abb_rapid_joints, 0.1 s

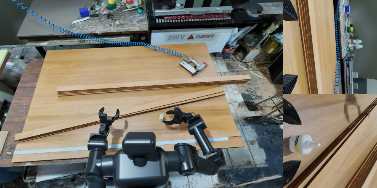R joints 6 -47 5 -105 -13 21 55, 411 -235 88, 32 69 -65, 90 -43 0, 77. L joints 20 10 3 -139 9 39 -5, 471 214 220, 94 -17 -29, -18 -98 0, 105. Camera -108 -2 1424, 50 -3 -87, -6 -100 0
T_ROB_R: MoveAbsJ [6.1,-47.1,5.2,-104.8,-12.9,20.5,55.1], vmax, fine, tool0;
T_ROB_R: g_MoveTo 76.5;
T_ROB_L: MoveAbsJ [20.5,10.2,3.1,-138.5,9.5,39.3,-5.1], vmax, fine, tool0;
T_ROB_L: g_MoveTo 105.2;

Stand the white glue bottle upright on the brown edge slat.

T_ROB_R: MoveAbsJ [1.7,-44.1,9.9,-101.2,-10.5,20.0,54.1], vmax, fine, tool0;
T_ROB_R: g_MoveTo 76.0;
